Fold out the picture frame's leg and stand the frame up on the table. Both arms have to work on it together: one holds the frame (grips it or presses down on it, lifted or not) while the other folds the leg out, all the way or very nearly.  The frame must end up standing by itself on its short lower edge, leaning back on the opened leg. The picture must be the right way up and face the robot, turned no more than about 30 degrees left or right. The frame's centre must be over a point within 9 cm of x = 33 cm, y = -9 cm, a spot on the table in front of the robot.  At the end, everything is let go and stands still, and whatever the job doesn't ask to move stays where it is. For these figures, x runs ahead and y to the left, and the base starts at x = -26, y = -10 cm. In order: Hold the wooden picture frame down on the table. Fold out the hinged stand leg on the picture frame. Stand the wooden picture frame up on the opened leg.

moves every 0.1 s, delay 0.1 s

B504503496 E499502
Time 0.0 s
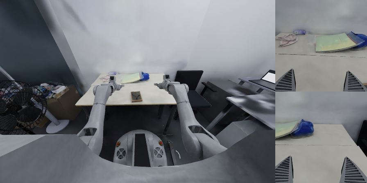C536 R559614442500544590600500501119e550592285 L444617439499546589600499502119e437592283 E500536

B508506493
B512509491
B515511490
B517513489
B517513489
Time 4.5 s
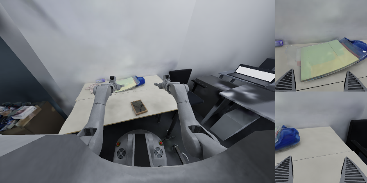C536 R563613437501544590600500499119e552591281 L448616436500546589600499500119e438591279 E500536

B517514489
B518514488
B518514488
B518513489
B517513489
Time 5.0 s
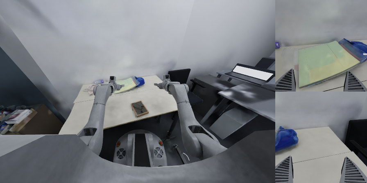C535 R563611441501544590600500499119e551589284 L448614439500546589600499500119e438589283 E500536

B517513489
B517513489
B517514489
B517514489
B517514489
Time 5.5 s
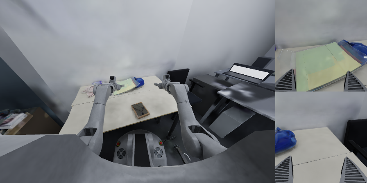C536 R560614441500544590600500500119e550591284 L445616438499546589600499501119e437591282 E500536

B513511492
B509508495
B506505498
hold
hold
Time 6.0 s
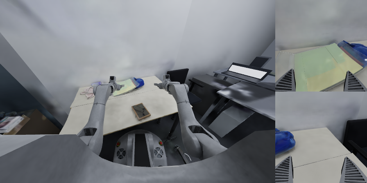C536 R558615442500544590600500500119e548592285 L443617438499546589600499502119e435593282 E500536

hold
hold
hold
R493502490499496500500 L506502487500504502477
R486505480498491499500 L513503473501508504477
R483509474498489499500 L514508465500510505492
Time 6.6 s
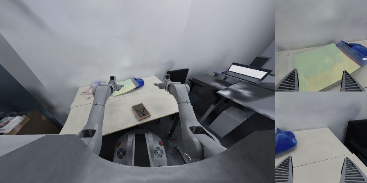C536 R556615439496544590600500504119e550593283 L445617436502545589600500498099e433593279 E500536

R485509473498489499492 L513510464500510505479
R484510473497489498492 L513509464500510504478
R485510473497490498500 L515508465500510504491
R484509473497490499500 L516508465500510505478
R483509473497489499500 L516507465501510505477
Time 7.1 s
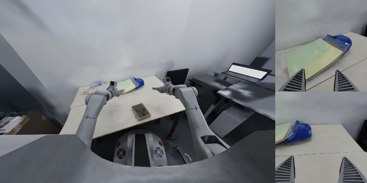C536 R548618427481548586597498523111e560597275 L452619419514545588598508481064e424596264 E500536

R484509474498489498500 L516507465501510504491
R485509473498489498491 L516508464500510504479
R483508473498489499491 L517508464500511505478
R483508474498489499500 L517507465500511505491
R483508474498489499500 L516507465500510504478
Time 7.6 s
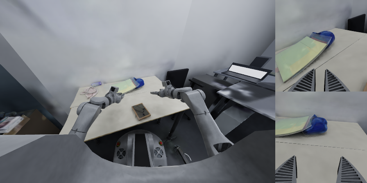C536 R540621413466551579591497541101e570599268 L460621402525545585592517464023e415595251 E500536

R483507474498489498500 L517507464501510504477
R483507474498489498500 L516507464501510504495
R483507474498489499492 L515507465500510505500
R483507473498489499492 L513506465500510505500
R483507473498489499500 L513506466501510505500
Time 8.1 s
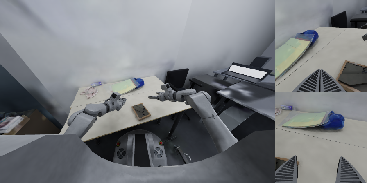C536 R532624401453554569581497558095e579598264 L470624385537547580583523448000e407590239 E500536

R483507473497489499496 L513506466501510505500
R483507473497489499500 L514506465501510505500
R484506474498489499500 L514506465501510505500
R483507474498489499495 L514507465500510505500
R483507474498489499495 L514506465500510505500
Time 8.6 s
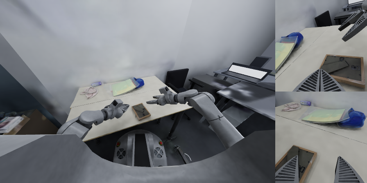C536 R523627386441558555567498574087e587596261 L478627367548549573569531434000e399583229 E500536

R484506476499490499500 L513505468501509504500
R490504484499493499500 L508504479501506503500
R491504486499494499500 L506504483500505503500
R491502487499494499500 L507502483500505503500
R491501488499495500500 L507502484501505502500
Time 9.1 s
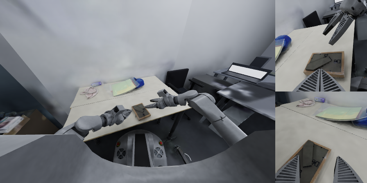C536 R518630377435561546557499582084e591594260 L484628355553552567559534427000e395578225 E500536

R493500491500496500500 L505502487501504502500
R493500492500496500500 L503502489500503502500
R494502492499497500500 L503501491500503501500
R495501493499497500500 L502501493
R496500494 L502502494500502501500
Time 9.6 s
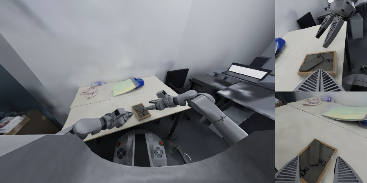C536 R515631373433561542553500585084e593594260 L486629350556552565554536424000e393575223 E500536

R496500495500498500500 L502501494
R495500495500497500500 L503500494501502502500
R495501494 L502500495
R498500498 L502500497
R498499499
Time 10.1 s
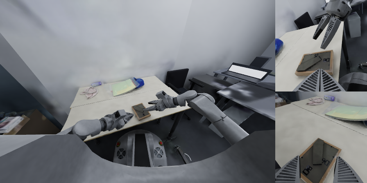C536 R515631372432562540551499586084e593593260 L487629348556553564552537423000e393574223 E500536

R498499499
R498499499
R498499499
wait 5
R489508506498500498488 L508509509
R479516513497500495488 L517517518
R484512519498501495500 L511514523
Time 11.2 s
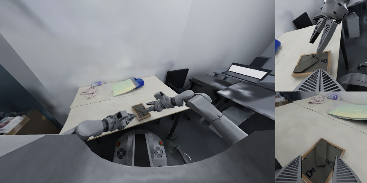C536 R509635372433565537549501587071e591594264 L492633350557553563551537422000e394577226 E500536

R484510521498502495494 L511513525
R483514520498502494494 L514517524
R484511519499501495500 L511515523
R489510517499501496495 L507513520500500500500
R492510513499502497495 L506512515
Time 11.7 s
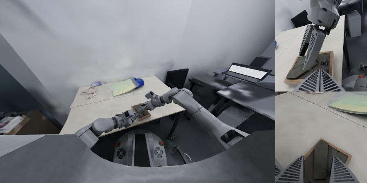C536 R500641378439571534549500587064e584594275 L498641358557553563551537422000e399584236 E500536

R494510510 L506510512
R495509508500501498500 L505508510
R496507507 L503506509
R498505507500501499500 L502505507
R498505506 L502505506
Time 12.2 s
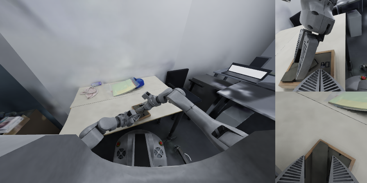C536 R496646380441573534550500587060e579594279 L501645362557553562551537422000e401586241 E500536

R498504506500501498500 L502505506
R499502505 L501502505
R502503504 L499503503
R503507503 L499505502
R502506503 L499505502
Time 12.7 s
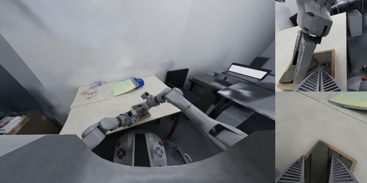C536 R495647382442574534550500586060e577593280 L501647363557553563551537422000e402587242 E500536

R501504501500500500460 L499503502
R502504500500500500460 L499503501
R503504500500501499460 L499503500
R503504500500501499464 L499503500
R503504500500501499464 L499503500
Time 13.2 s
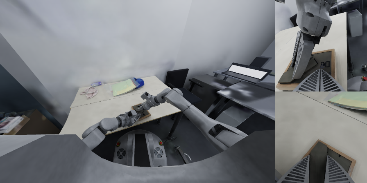C536 R495648382442574534550500586037e577593280 L501648364557553563551537423000e402587242 E500536

R503504500499500499464 L499503500
R503504500 L499503500
R503504500 L499503500
R503504500 L499502500
R503504499 L499503500
R503504499 L499503500
R502504500 L499502500
R502504500 L499502500
R503504499 L499502500
R503504499 L499502500
R502504499 L499502500
R502504499 L499502500
R503504499 L499502499
R503504499 L499502499
R501500500502501503490 L499503500
R500497500504501507490 L499504500
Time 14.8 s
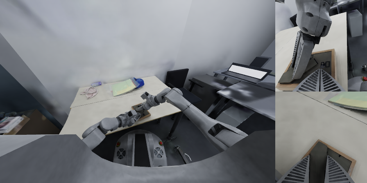C536 R495647382441573534550500587037e578594279 L501648364557553563551537423000e402587242 E500536

R502494499507501512490 L499504499
R503492497508501516490 L499504498
R504492496509501517490 L500504498
R504492496510501517490 L500504498
R505492495510501517490 L500504497
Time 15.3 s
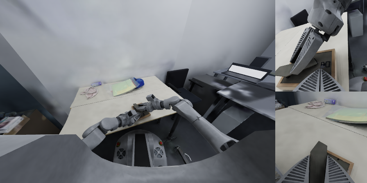C536 R496643382426552543551501586037e580598265 L501648364557552563551538423000e403587242 E500536

R505493495509500518490 L500504497
R506493495509500518490 L500504497
R507493495509501518490 L500504497
R507494494509501518490 L500504497
R507494494509501517490 L500504497
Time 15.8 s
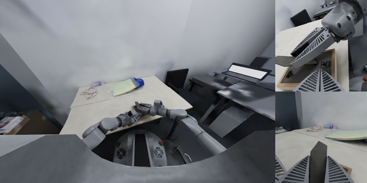C536 R499638381415518549551503586037e576600257 L501648364557552563551538423000e402587242 E500536

R505496496507501512490 L499504498
R502498497505500508490 L499504498
R500499499502500504490 L492493491
L485482483
L487479483
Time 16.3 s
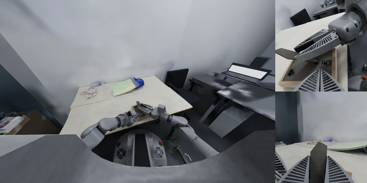C536 R501636379414500551551504586037e569601260 L498644362556553563551538423000e400585241 E500536

L490478490503506502514
L488473498507511504510
R503487508494500502490 L491473506509514504518
R505474515489500505490 L495478509509515505511
R505481510493501504490 L496486510506509503507
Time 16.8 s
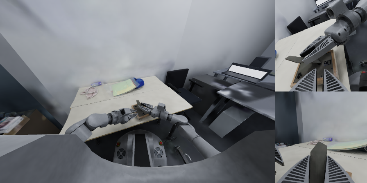C536 R502630383414501551550512585037e570601260 L493634361564551558534548419019e392577241 E500536

R504490510491501503490 L497485512507509503513
R505489516486501505490 L497483515508512504512
R507485521485501506490 L495480519510514505517
R506485522486500506490 L495480520511515505512
R506487522486500506490 L497481519510515506517
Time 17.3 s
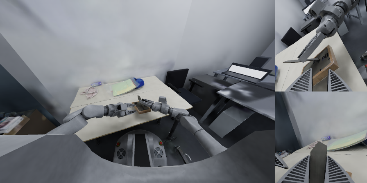C536 R503626389414505551550533580037e574600262 L491629366570550551516559421038e388572250 E500536

R507488522486501506490 L496481521510514506513
R505492514492501504490 L497485515507509503507
R503493512493501503490 L498487514507508503513
R504494513491501504490 L500489511507509503512
R504492514491500504490 L498487514507509503506
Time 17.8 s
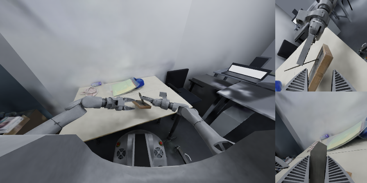C536 R505623396414508551547552571037e574598270 L490624373575550543496569427060e386568261 E500536

R502495509495500503490 L499491509504505502500
R502495508496501502490 L499490508504504501512
R502496508495501502490 L500493506504505502512
R502495508496500502490 L500493507504505502507
R502495508496500502490 L501492506503505501500
